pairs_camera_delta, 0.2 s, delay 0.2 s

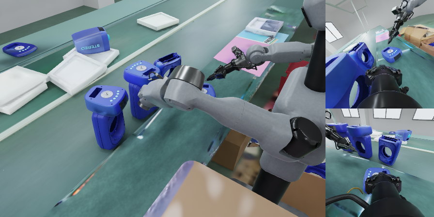R 250 -161 1411, -77 41 49, 13 -65 75, 0. L 62 -83 1295, 39 -10 92, 74 63 -24, 0. Camera 888, 1 -77 -64

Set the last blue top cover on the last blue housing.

R: position x=+73 y=+27 z=+27 rotation rx=-0.3 ry=+1.4 rz=+0.7 | L: position x=+61 y=-16 z=+96 rotation rx=+3.0 ry=+4.2 rz=+4.3
